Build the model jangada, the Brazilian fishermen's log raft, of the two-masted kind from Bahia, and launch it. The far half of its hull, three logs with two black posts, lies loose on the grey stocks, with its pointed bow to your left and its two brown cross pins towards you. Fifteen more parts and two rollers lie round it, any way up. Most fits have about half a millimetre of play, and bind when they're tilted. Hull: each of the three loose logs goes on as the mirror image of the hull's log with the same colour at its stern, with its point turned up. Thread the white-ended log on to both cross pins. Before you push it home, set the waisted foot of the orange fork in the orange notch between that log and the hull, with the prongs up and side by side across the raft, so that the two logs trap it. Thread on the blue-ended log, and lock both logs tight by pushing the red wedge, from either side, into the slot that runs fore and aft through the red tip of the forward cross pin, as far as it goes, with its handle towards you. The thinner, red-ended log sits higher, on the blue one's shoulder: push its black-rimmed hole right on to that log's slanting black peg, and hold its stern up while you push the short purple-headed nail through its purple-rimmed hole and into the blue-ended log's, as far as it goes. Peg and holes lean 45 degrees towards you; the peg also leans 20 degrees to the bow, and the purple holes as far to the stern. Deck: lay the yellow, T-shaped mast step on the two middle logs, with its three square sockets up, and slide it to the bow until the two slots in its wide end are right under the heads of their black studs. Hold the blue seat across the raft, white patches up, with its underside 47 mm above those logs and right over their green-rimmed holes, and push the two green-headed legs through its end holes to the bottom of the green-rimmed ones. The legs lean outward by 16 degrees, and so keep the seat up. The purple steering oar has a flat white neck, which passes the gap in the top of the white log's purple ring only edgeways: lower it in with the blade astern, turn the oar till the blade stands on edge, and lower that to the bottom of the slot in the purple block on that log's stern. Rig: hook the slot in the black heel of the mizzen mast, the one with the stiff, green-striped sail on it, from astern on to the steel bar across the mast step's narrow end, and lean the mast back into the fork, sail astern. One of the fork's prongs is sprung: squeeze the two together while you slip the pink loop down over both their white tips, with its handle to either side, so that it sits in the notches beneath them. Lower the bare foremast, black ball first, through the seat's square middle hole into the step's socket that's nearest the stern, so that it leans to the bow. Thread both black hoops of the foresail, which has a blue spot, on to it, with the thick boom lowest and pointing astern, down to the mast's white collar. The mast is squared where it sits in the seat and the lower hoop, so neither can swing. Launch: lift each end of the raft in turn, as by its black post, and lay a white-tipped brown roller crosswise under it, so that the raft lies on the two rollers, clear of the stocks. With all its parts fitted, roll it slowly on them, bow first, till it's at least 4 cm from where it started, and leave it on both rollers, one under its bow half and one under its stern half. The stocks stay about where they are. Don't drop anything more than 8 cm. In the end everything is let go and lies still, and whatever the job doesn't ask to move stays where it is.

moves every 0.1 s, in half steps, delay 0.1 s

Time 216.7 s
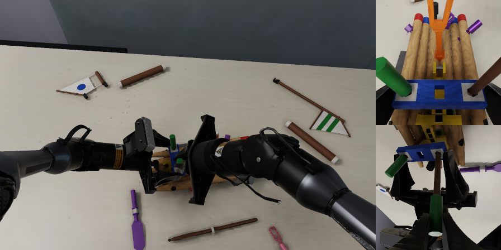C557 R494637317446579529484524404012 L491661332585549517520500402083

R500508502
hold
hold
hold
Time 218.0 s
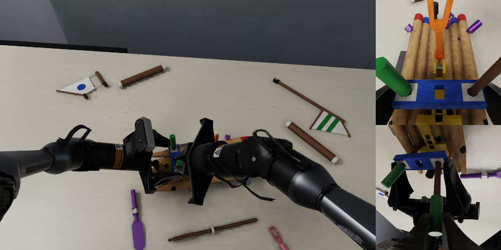C557 R494642319446579529484524404012 L491661332585549517520500402083

R500516504
R500518504
R500514502
R500514502
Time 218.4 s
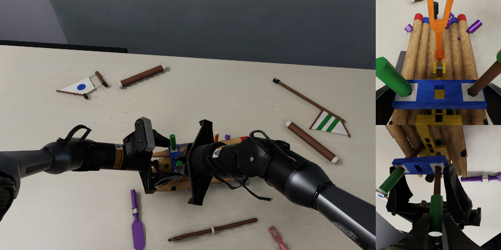C557 R494644320446579529484524404012 L491661332585549517520500402083

R500516504
R500518504
R500514502
R500514502
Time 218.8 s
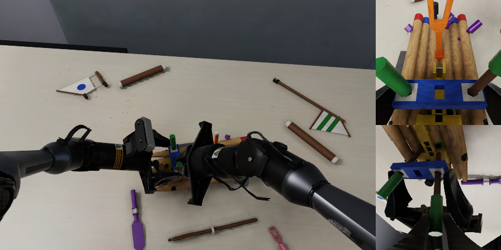C557 R494647320446579529484524404012 L491661332585549517520500402083

R500516504
R500520504
R500516502
R500510500
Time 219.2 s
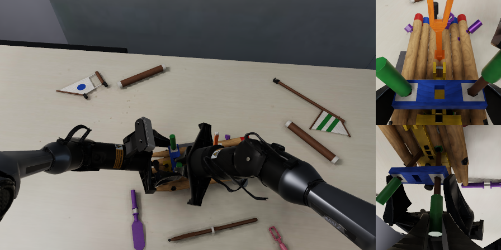C557 R493649321446579529484524404012 L491661332585549517520500402083

R502504500
hold
hold
R500506500
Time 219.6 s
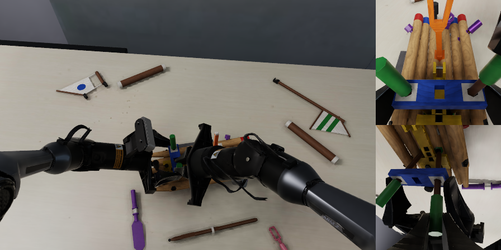C557 R493650321446579529484524404012 L491661332585549517520500402083

R500512500
R500514502
R498516502
R498516502
R498516502
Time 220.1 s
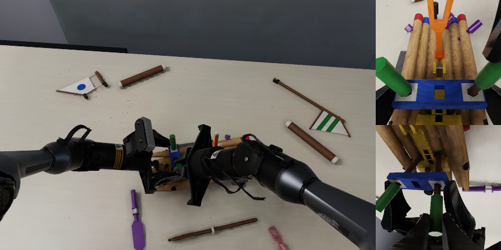C557 R493652322446579529484524404012 L491661332585549517520500402083

R500512500
R500510498
R500506498
R500504498
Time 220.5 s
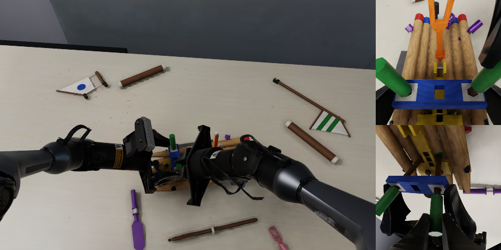C557 R493653322446579529484525404012 L491661332585549517520500402083

R500504496
R500504496
R500504496
R500502496
R500502498
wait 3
L502500498500502502514
L502500498500502502514
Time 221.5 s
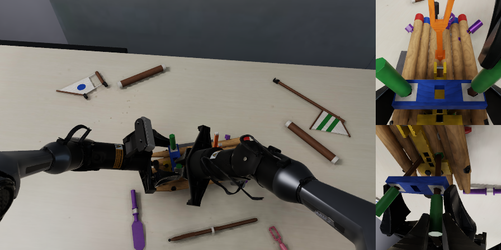C557 R493653322446579529484525404012 L491661332585549517520500402084

L500500498500502500512
hold
hold
hold
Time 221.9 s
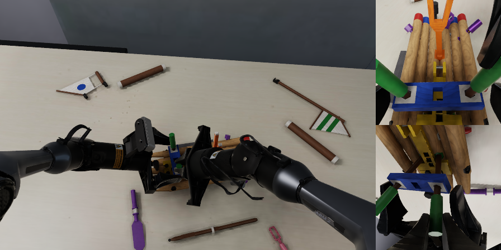C557 R493653322446579529484525404012 L491661332585549517519500402096

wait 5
R500506500
R498512502
R500516502
R500520504
R500516502
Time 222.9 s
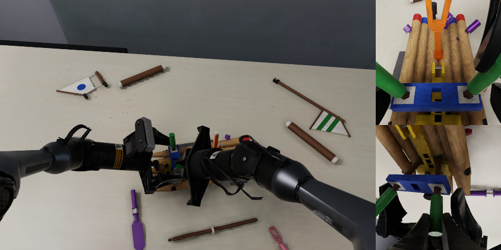C557 R493654322446579529485525404012 L491661331586549516519500402096

R500510502
R502508500
R502508500
R502508500
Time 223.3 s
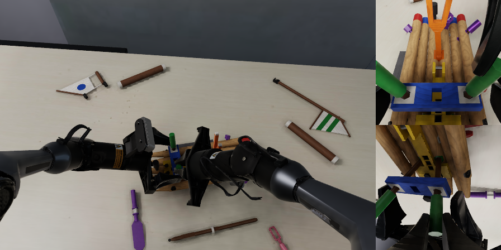C557 R493655323446579529485525404012 L491661331585549516519500402096

R500500500500500500490
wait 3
R500502500500500500516
R500500500500500500516
R500500500500500500512
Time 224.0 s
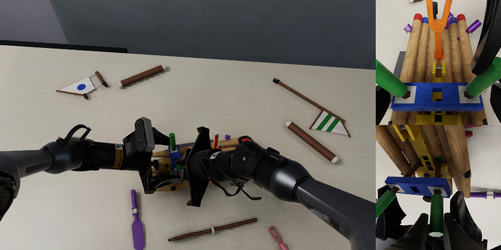C557 R493655322446579529485525404020 L491661331585549516519500402096

R498494502
R498492502
R498492502
R498492502
R498494502
R498494502
R498494502
R498494502
R498494502
R498494502
R498496502
R498496502
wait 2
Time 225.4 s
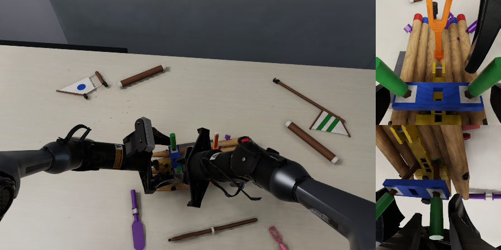C557 R493656322446579529485524404026 L491661331585549516519500402096

hold
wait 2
R519472490 L465484491521492504500
R538444478498498498500 L430470485541484506500
R563418468501500490500 L433478473559490524493
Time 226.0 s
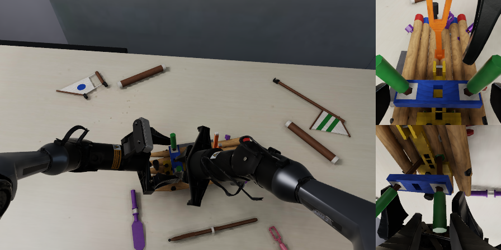C557 R494652322445578530485526405026 L489659331585549520520505402096

R578412460504500481500 L451494469566496542493
R575440466523490466500 L467508467566504556481
R568474475539478452500 L470516465563510562484
R555504484551468443500 L470518463557514567479
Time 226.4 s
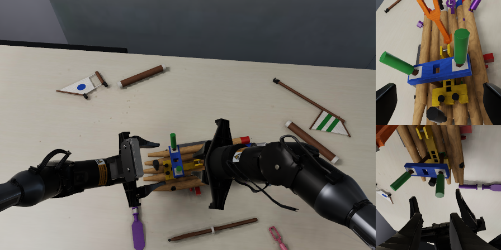C557 R506637316454581536494538408026 L481657325573555540512548413075

R547518485553462442500 L468520463553518569487
R541520492555458444500 L468518463549522571477
R540518494555454446500 L468518463543526572483
R538518494555452448500 L466520459538530575483
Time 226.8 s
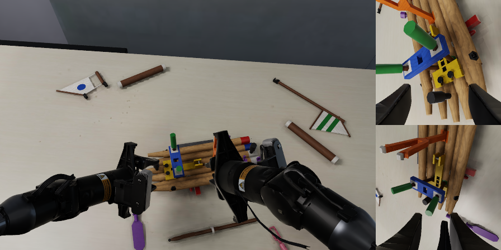C557 R512640313468581549526557422026 L479658320558565549483569430050

R537518492555448448500 L464522457534532577491
R537516490555446450500 L464516461530534579495
R535516488553442450500 L464510463526536580500
R537516486549440451500 L466508463516536581500
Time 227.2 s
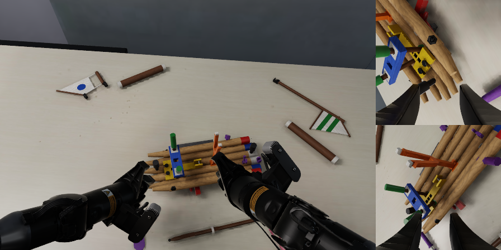C557 R519642312475572565562563453026 L475662313539576552441564451038

R536518482547438449500 L466508461508536582500
R542520482543438445500 L464510459498536583500
R544522479538438442500 L462514458490536585500
R546522479536438440500 L462534466482530576500
